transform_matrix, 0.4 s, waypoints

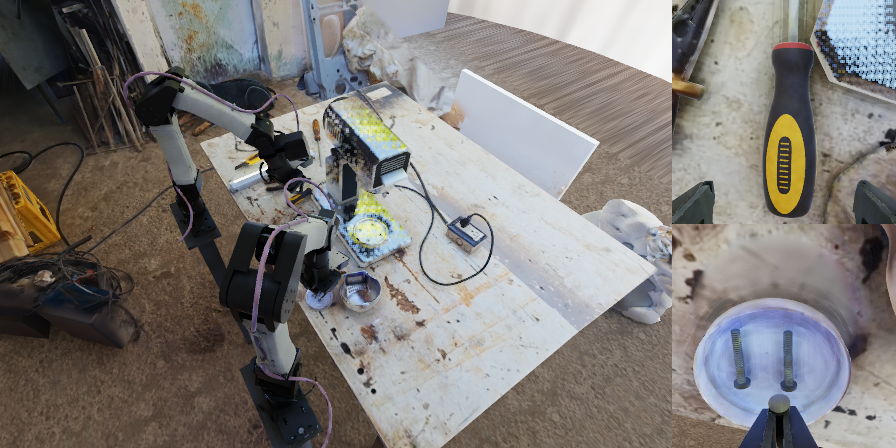R 186 -145 45, -3 -3 -100, 35 -94 2, 3. L 297 206 77, 31 10 -94, 28 -96 -1, 56. Camera -10 -547 841, 34 55 -76, 85 -53 0
right matrix: 0.937 0.349 -0.029 0.186 0.348 -0.937 -0.028 -0.145 -0.037 0.016 -0.999 0.045; gripper: 0.003
left matrix: 0.908 0.278 0.313 0.297 0.258 -0.960 0.105 0.206 0.330 -0.014 -0.944 0.077; gripper: 0.056

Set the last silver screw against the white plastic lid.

right matrix: 0.939 0.343 -0.001 0.190 0.343 -0.939 -0.011 -0.140 -0.004 0.010 -1.000 0.051; gripper: 0.000
left matrix: 0.909 0.278 0.311 0.296 0.258 -0.960 0.106 0.206 0.328 -0.016 -0.944 0.077; gripper: 0.055
